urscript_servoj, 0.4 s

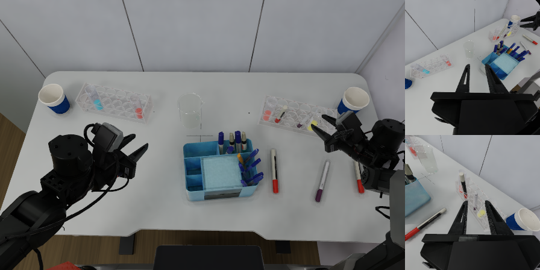R joints -16 107 -39 -38 46 -33, 406 -321 140, 78 54 -32, 62 -76 20, 35. L joints -28 77 -56 3 -7 4, 286 151 254, 76 -52 -39, -58 -82 -3, 32. Camera 5 -5 853, 45 1 -89, 1 -100 -1
servoj([-0.2794, 1.8601, -0.6851, -0.6562, 0.8006, -0.5782]) # right
rq_move(167) # right
servoj([-0.4899, 1.3472, -0.9800, 0.0601, -0.1233, 0.0653]) # left
rq_move(173) # left

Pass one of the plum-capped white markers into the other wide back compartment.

servoj([-0.1961, 1.9525, -0.7225, -0.7625, 0.7293, -0.5199]) # right
rq_move(165) # right
servoj([-0.5880, 1.3409, -0.7918, -0.2507, -0.0676, 0.2528]) # left
rq_move(174) # left
